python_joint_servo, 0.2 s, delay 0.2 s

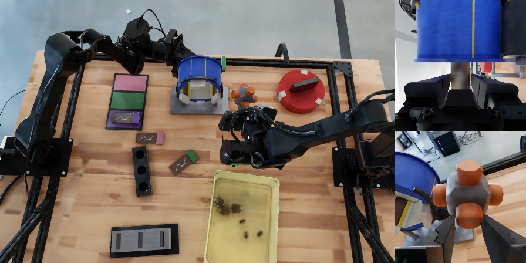R joints 5 102 55 -26 64 97, 129 -121 128, 89 20 -42, 2 -92 -40, 25. L joints 52 140 72 77 69 -97, 286 21 125, -31 -95 5, 0 -6 -100, 30. Camera -232 -10 863, 37 3 -93, 4 -100 -1
right.servo_j([0.081, 1.774, 0.961, -0.454, 1.125, 1.690])
right.gripper.move(0.025)
left.servo_j([0.899, 2.446, 1.260, 1.345, 1.199, -1.692])
left.gripper.move(0.030)

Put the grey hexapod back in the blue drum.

right.servo_j([0.136, 1.787, 0.917, -0.163, 1.173, 1.791])
right.gripper.move(0.000)
left.gripper.move(0.000)
